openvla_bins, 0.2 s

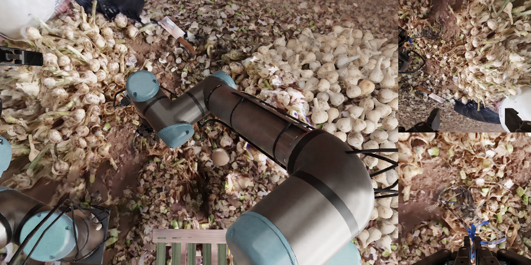R -137 -18 1005, -1 30 95, 67 -70 23, 8. L -390 -163 674, 5 -17 98, -100 -9 3, 88. Camera 1162, 0 -30 -95

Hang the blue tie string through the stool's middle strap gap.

130 130 115 128 128 128 0 128 128 128 128 128 128 255
